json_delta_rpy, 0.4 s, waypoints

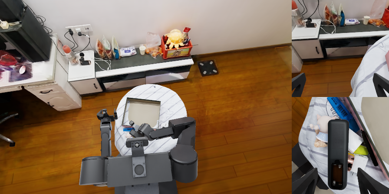R 227 4 121, 6 24 -97, 74 -66 -12, 58. L 439 236 103, 93 2 -37, 1 -100 -3, 99. Camera -14 -35 1238, 43 -3 -90, -8 -100 -1

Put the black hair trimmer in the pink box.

{"right": {"position": {"x": -3.3, "y": 8.8, "z": -66.1}, "rotation": {"roll": -0.4, "pitch": -0.1, "yaw": -1.0}, "grip": 0.65}, "left": {"position": {"x": 1.0, "y": 2.0, "z": 1.2}}}
